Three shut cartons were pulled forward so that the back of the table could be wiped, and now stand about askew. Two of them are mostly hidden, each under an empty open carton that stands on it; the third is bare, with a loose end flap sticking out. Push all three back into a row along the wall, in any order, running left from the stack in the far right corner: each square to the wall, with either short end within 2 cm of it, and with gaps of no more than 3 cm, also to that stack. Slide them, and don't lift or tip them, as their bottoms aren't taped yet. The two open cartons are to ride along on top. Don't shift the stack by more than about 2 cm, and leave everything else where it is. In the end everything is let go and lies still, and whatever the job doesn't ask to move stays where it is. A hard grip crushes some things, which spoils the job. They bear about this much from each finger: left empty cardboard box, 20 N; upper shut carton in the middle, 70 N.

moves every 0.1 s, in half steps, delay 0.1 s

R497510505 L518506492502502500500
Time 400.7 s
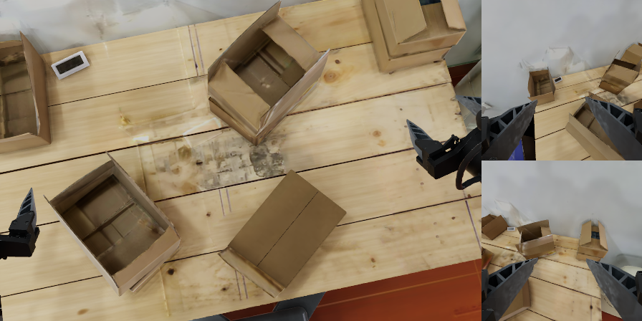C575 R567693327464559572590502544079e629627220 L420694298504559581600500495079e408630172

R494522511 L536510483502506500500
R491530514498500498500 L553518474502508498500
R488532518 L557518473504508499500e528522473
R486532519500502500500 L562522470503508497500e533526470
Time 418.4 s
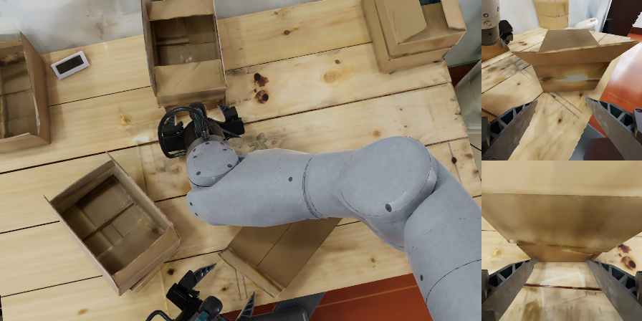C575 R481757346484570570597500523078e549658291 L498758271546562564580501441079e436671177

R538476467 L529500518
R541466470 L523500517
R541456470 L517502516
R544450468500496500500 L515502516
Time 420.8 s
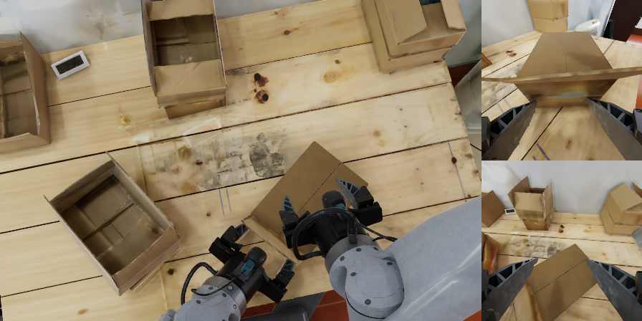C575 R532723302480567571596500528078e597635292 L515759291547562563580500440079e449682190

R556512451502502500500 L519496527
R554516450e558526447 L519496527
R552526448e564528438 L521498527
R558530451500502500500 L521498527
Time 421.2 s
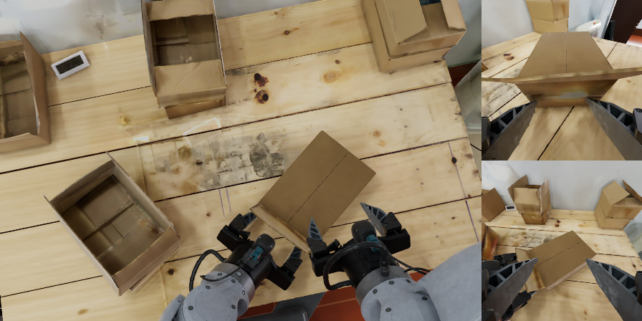C575 R540725293479566572596500528078e604638285 L518758295547562563580500440079e452684194

R553536454 L521498527
R549542455e533528450 L521496527
R539548459502502500500e530536447 L521496527
R541554462 L520496529
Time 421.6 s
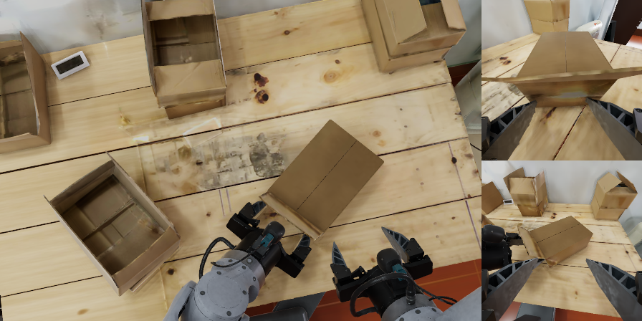C575 R549733286479564573596500528078e610643277 L522758300547562563580500440079e455686198

R530562464502502500500 L521498527
R517564471e495550466 L521498527
R502538480e508530463 L513498515
R501534484500502500500 L513496515500498500500
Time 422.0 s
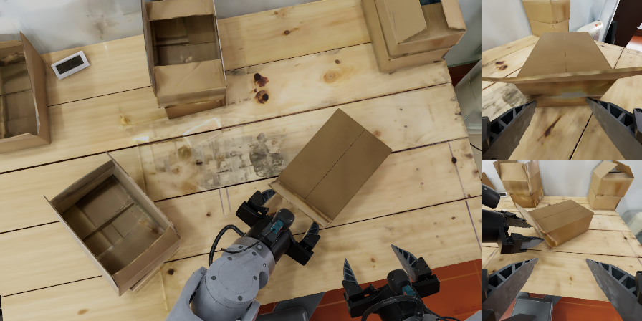C575 R553745280480564574597500526078e610652270 L525758305547562563580500440079e459687203

R500540490 L513498515
R494540490504500501500e494534472 L515496517502496500500
R496524491e508520465 L508498510
R498520489 L507498508
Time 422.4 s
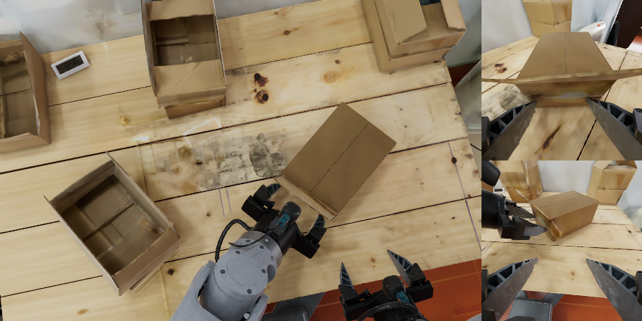C575 R553751280481562576597500525078e609656267 L528758307546562564581500442079e460687204

R501512496e503506488 L503500505e494502511
R494512501 L505498507
R496516499 L505500507
R497516497 L505500507500498500500
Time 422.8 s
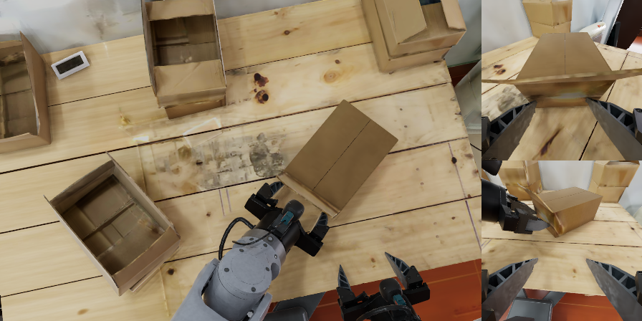C575 R552754280481562576597499525078e609659264 L528758308546562564581500442079e460687206

R494512499502502502500e505512475 L505498505
R497508497e510508473 L503498505e497500505
R503508495 L501498504
R498508498 L501500504
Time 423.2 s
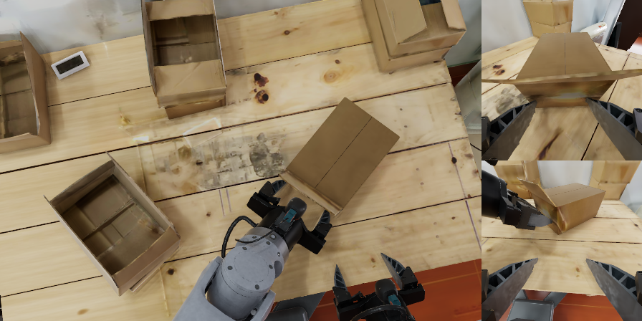C575 R552756280481562576597500524078e609661261 L529758309545562564582500443079e461688207

R496508501 L501500504
R494510499e504508480 L503500505500498500500
R497506497e506506481 L503498505
R505502495 L502498502
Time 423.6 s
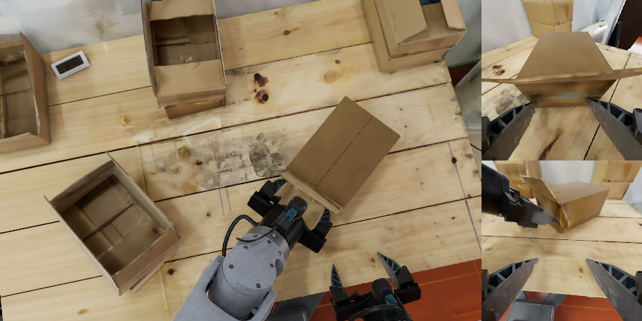C575 R550758280480562576597501524078e609662260 L530758309545562565582500443079e461688207

R505500497
hold
hold
hold
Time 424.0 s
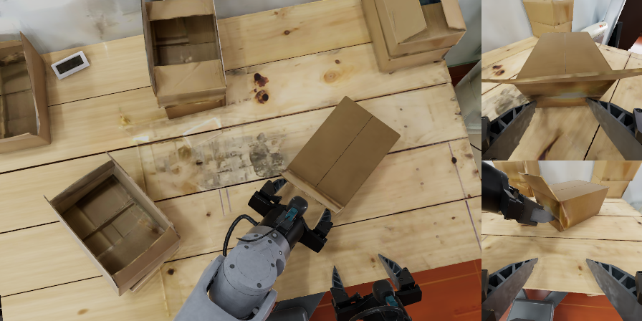C575 R551758279481562576597500524078e609662259 L530758309545562565582500443079e460688207

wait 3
R489500506 L481496492
R479500510 L465492482
R475500513 L451494469
R475500513 L447496460
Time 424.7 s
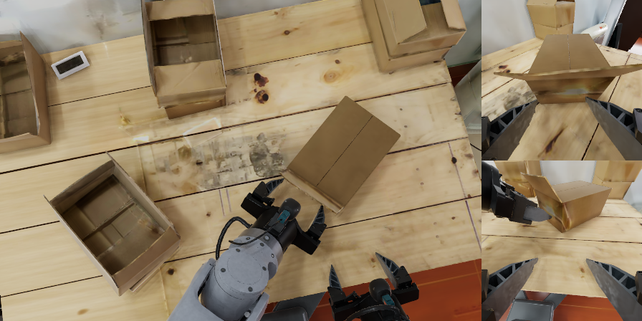C575 R548758281480561576597500525078e609662259 L524756307545561565582500443079e457687203

R477500513e496510491 L447494454
R477500513e496510489 L449492450
R482502506 L452492447
R480504506498504500500 L453492445
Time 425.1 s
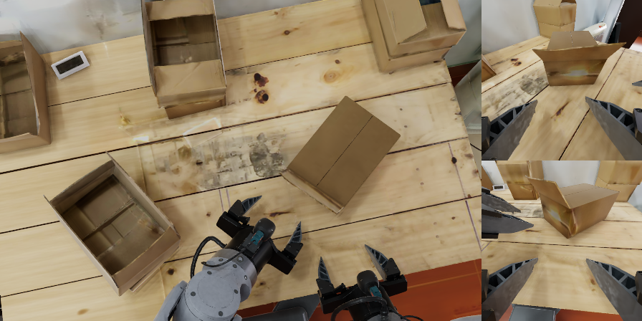C575 R544757283480561577597500525078e607664259 L514754298545561565582500443079e448683194

R477502509 L455492441
R475502511 L458492440
R479502514 L460494438
R476500515 L460496438
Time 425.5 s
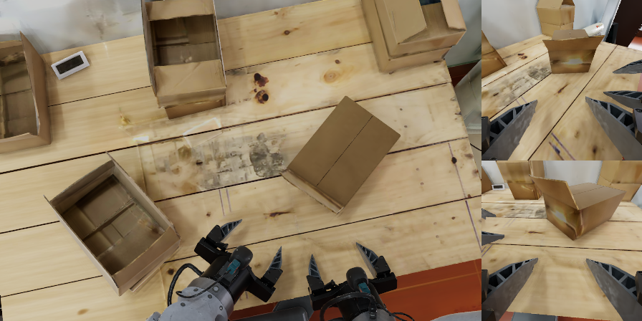C575 R540758285481561577597500524078e605666260 L505752285545561565582500443079e440676184

R476500515 L461498436
R476502517 L461498436
R475502521 L459500436
R473500523e490510498 L458500438
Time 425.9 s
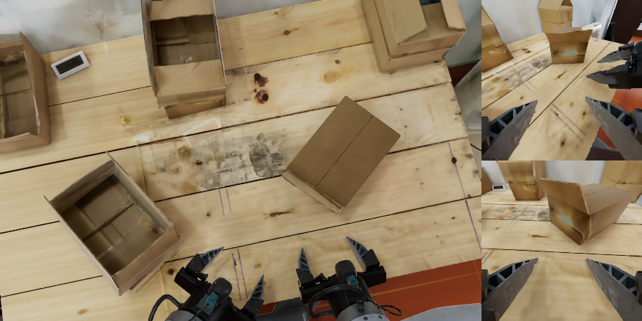C575 R535758289482561577597499524078e603667260 L497751273545561565582500443079e433668176

R474500525e490508498 L453504441
R479502520 L453506443498502502500
R483502521 L448508448497504503500
R486500528 L445506451
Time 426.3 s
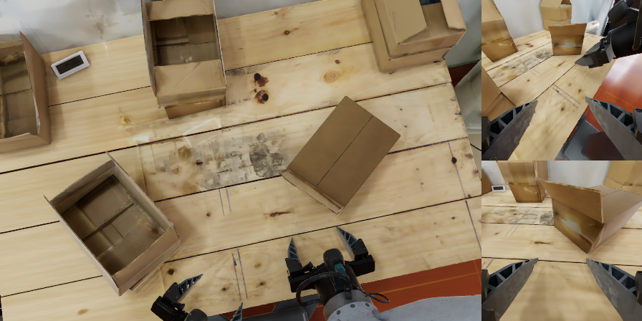C575 R532758293481561577597500524078e602668261 L488752263545562565582500443079e426660173

R494500527 L442508457498504502500
R498500526 L440510456496506501500
R505500524 L435512461497506503500
R510502521500504500500 L432510465497506503500
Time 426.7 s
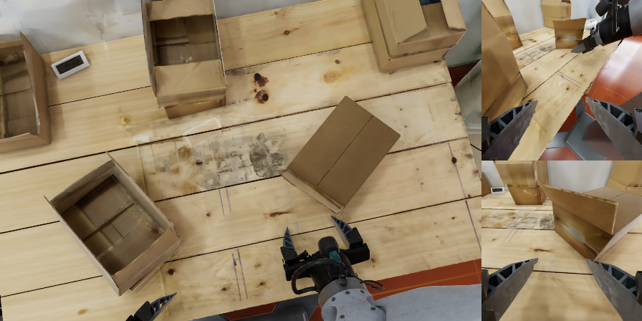C575 R531758297481561577597500524078e601668262 L477753257547562563580500440079e420654172

R518502522500510500500 L431510471498506502500
R520500523500514500500 L429510477497506503500
R522500529500516500500 L427512486497506503500
R525502534498518500500 L429508497498506502500
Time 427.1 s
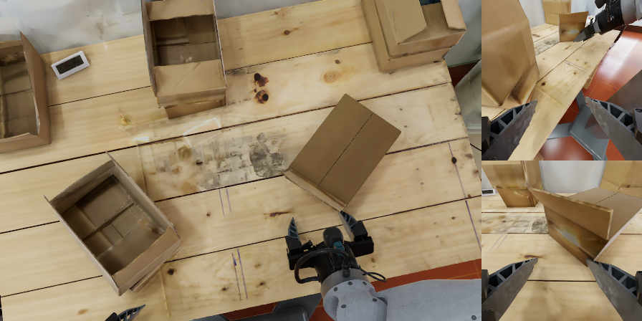C575 R535758302488562578599500515078e601667263 L462754253549563560578499437079e414648175

R526500538500520500500 L428508511497506503500
R526498540502520500500 L431504524499508504500
R525500538500520500500 L435502535501508504500
R521498535500518502500 L438502542499506504500
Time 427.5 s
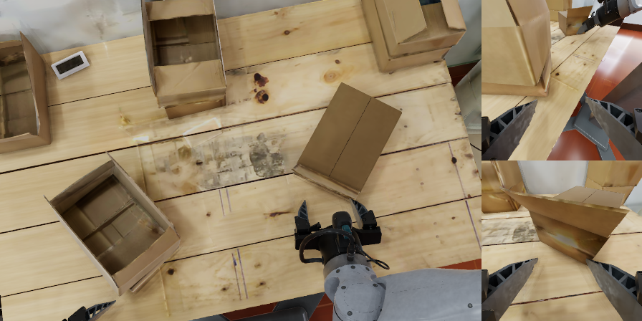C575 R541758309499562579600499502078e601667264 L450755258551564557575499433079e410647180

R517498534500516502500 L441498547500506502500
R517498534500514500500 L442496551500506502500
R516498532500512500500 L447496548502504502500
R513498525500510502500 L455496539502504502500
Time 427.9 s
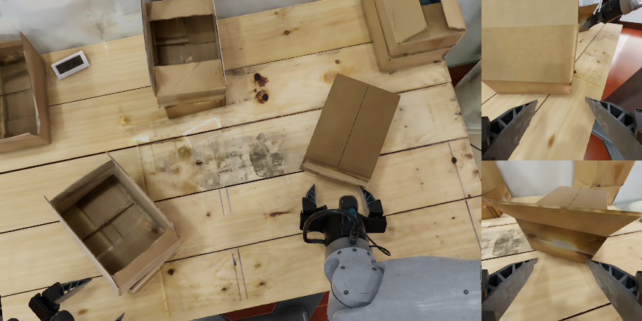C575 R545758315506562578600499493078e600667265 L440754267553565555572500431079e408649184

R510500521500510502500 L465498529
R505500513502506500500 L478498518
R503498513502504500500 L483500513500502502500
R502498511500504502500 L483502511
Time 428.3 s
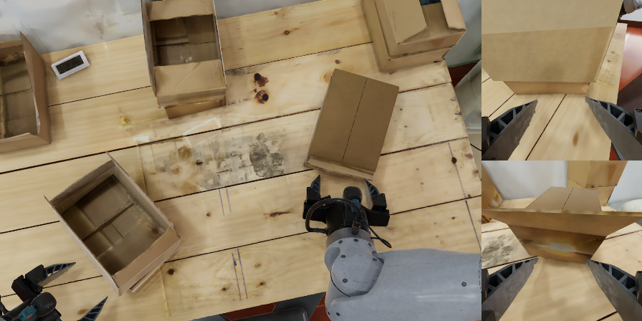C575 R546758317508562578599499490078e600667265 L436754270553565554571500430079e407651187

R503498513500506502500 L483500513
R503500513 L486502509498502500500
R504500511 L488502508
R502500509500504500500 L488500508
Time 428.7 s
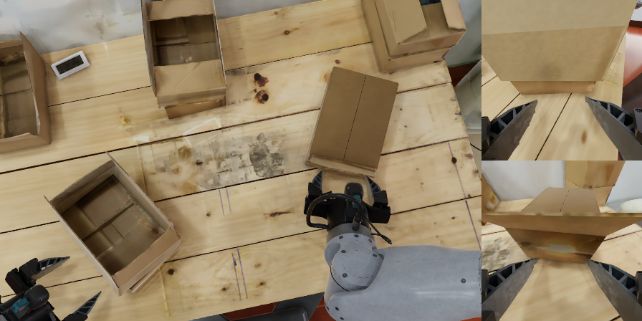C575 R547758318510562578599500487078e600667265 L433754273554565554570500429079e407652189

R502500509 L491502504
R500500508 L491502504500502502500
R500498508500504502500 L491502504
R501498506 L493502503
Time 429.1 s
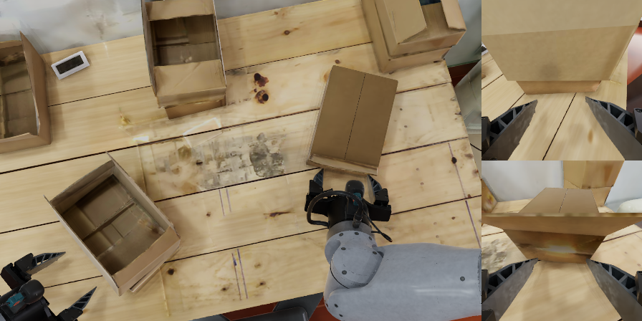C575 R548758319511561578599500486078e600667266 L431754275554565553570501429079e407652190

R499500504 L498502500
hold
L501502496
L501502496
L501502496
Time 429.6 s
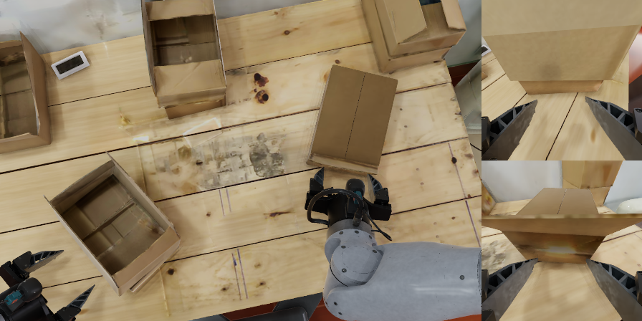C575 R548758319512562578599500485078e600667266 L431754275554565553570501429079e407653190

L501502496
hold
R516498483496488499500
R534498466494476501500
R563498462492474498500
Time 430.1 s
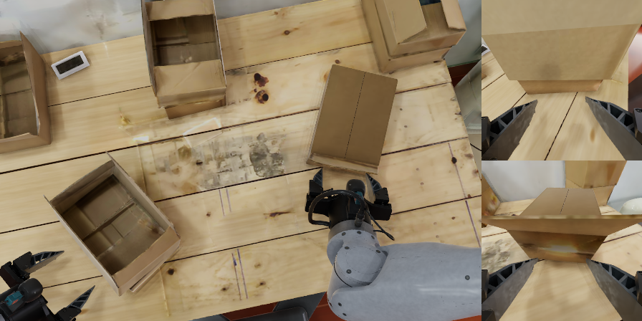C575 R550757316502564577600502496078e605662264 L431754275554565553570501428079e407653190

R576496469491478496500
R580496478491480494500
R581496487493480496500
R580496499493478496500
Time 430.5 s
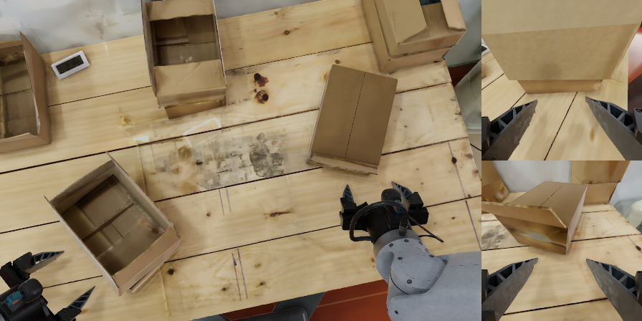C575 R561757313491567574599502511078e615652262 L431754275554565553570501428079e407653190

R582496507491478494500
R576494527493480494500
R571492540493482494500
R557492551495484495500
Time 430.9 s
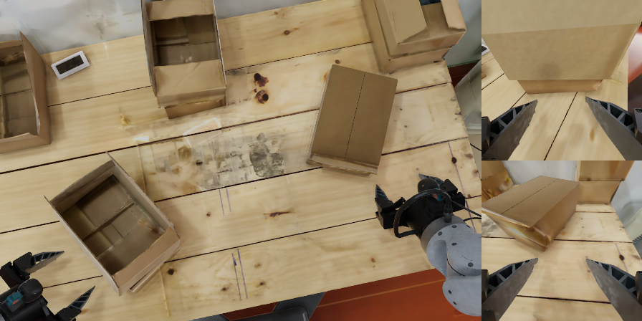C575 R575756318479572566596502529078e621642260 L431754275554565553570501428079e407653190

R546490561497486495500
R533494566499486496500
R524496569499486496500
R510502568500484498500
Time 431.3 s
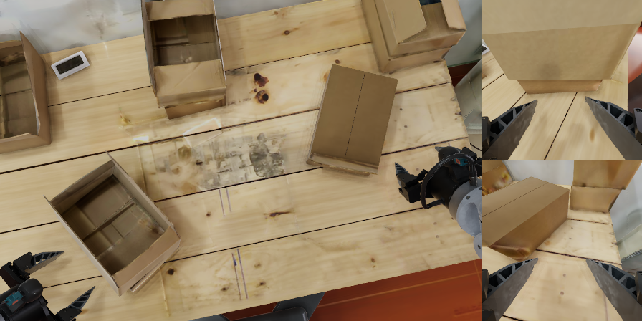C575 R580755329474574562592500538078e622640262 L431754275554565553570501428079e407653190

R497506569504484501500
R487514559508484502500
R482516545508482502500
R485512523504488501500
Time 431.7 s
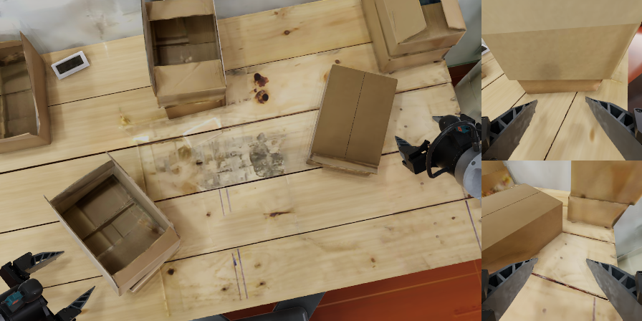C575 R578757342465571561587501549078e618644266 L431754275554565553570501428079e407653190

R482506517504494501500
R473506511504494501500
R476506507
R481504504
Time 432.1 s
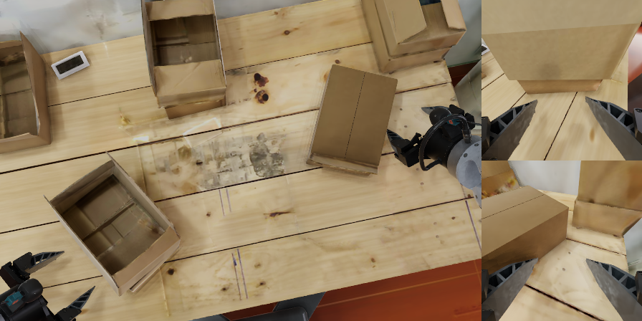C575 R574758344463569562586501551078e615646268 L431754275554565553570501428079e407653190

R485502503500496498500
R483500502
R483500502
R482502500500496500500
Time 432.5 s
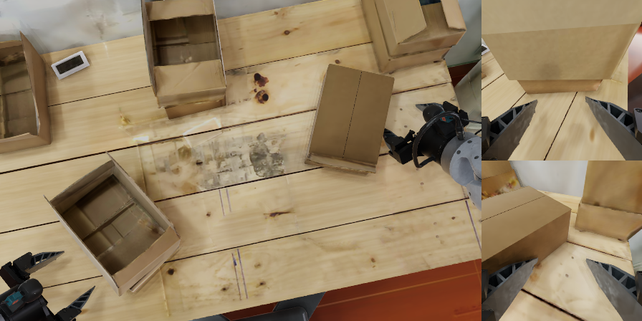C575 R573758345463569562586500551078e614647269 L431754275554565553570501428079e407653190

R480502500
R482502500500494500500
R488502499
R494502499
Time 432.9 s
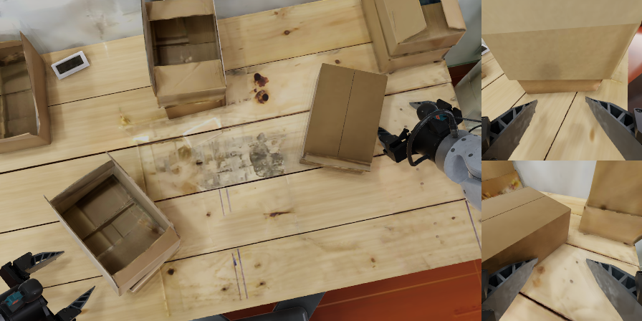C575 R570758346462569561585500553078e614647269 L431754275554565553570501428079e407653190

R497502497
R497502495
R497502495
R497502495
R497502497
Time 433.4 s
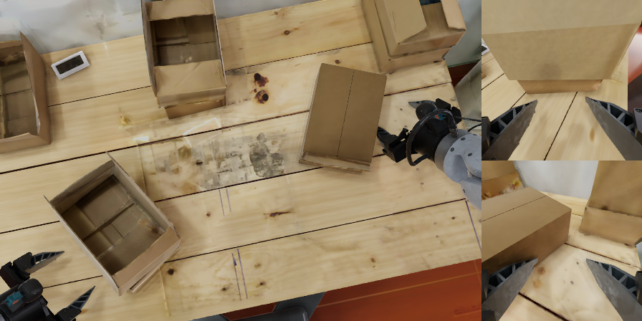C575 R570758346461569561585500553078e614647269 L431754275554565553570501428079e407653190

R497502497
hold
R509500479500504500500
R517500461500508500500
R527504442500510500500
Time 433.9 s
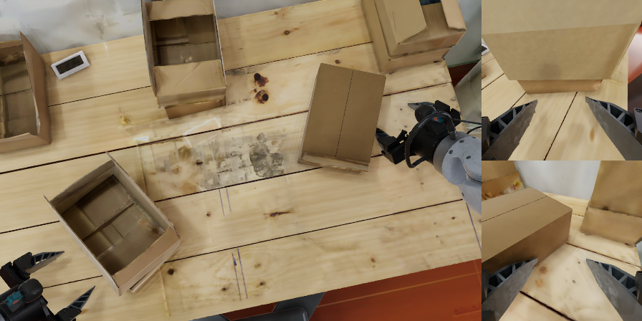C575 R570757343462568562586500552078e615647268 L431754275554565553570501428079e407653190

R532504435500514500500
R528504428498516500500
R520504427498516500500
R508506426500520500500
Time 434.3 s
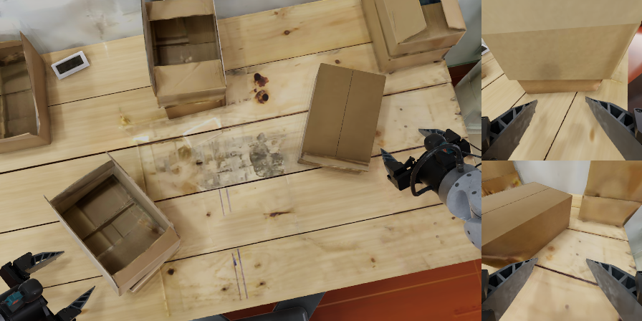C575 R574757331469568567590500543078e619645263 L431754275554565553570501428079e407653190

R498506424500522500500
R475506427500522502500
R465504435500524502500
R445504449502526502500
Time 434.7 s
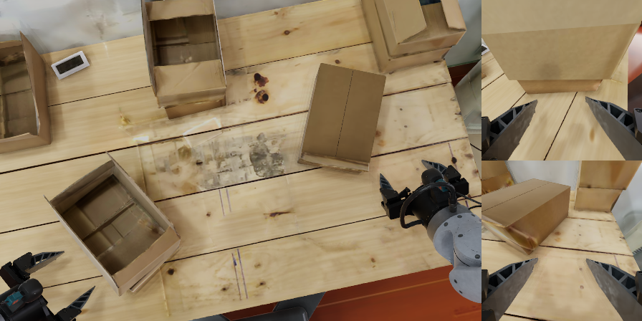C575 R570757317484566573597498523078e618648261 L431754275554565553570501428079e407653190

R433504461502528502500
R424504473501526504500
R420502483503526505500
R451502491503516503500
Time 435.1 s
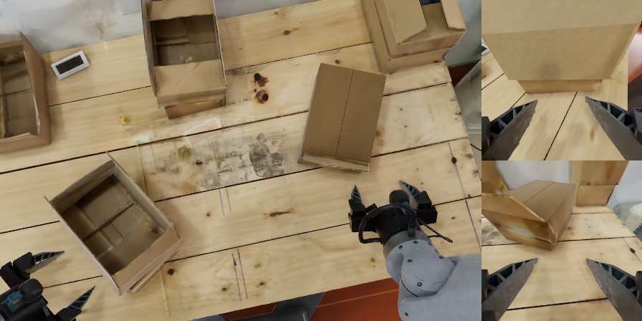C575 R559757313498564577600498504078e612656262 L431754275554565553570501428079e407653190

R452504494502512502500
R463504500502518500500
R451502502503516503500
R471502500502510500500e471520512
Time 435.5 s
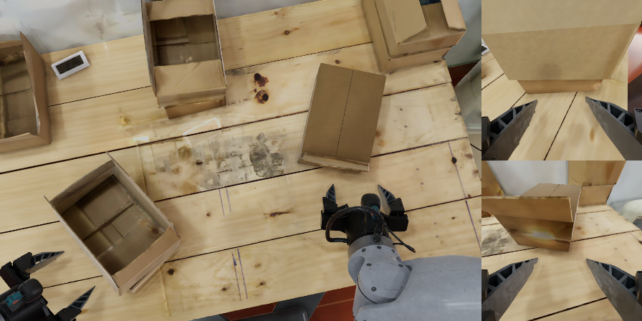C575 R549757313505563578600500494078e605664264 L431754275554565553570501428079e407653190

R479502502500508500500e477514511
R484502509500508500500
R484504509500510500500
R490504508500508500500
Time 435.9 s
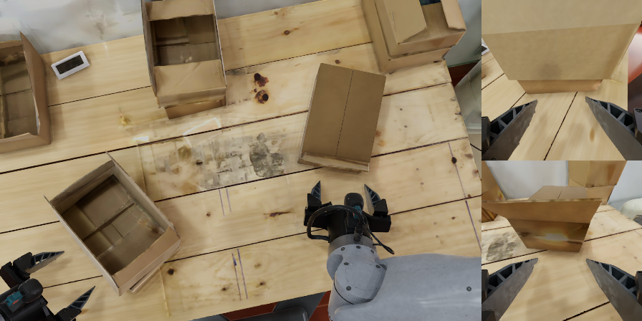C575 R545757314508562578599500489078e600667265 L431754275554565553570501428079e407653190

R490504506500506500500
R495504505500508500500
R495504505500508500500
R493502505500506500500
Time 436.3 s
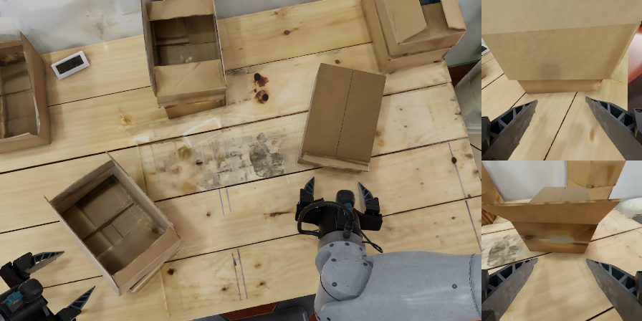C575 R542757315511561578599500486078e597669266 L431754275554565553570501428079e407653190

R495504503498506500500
R500504502
R504504501
R508504500
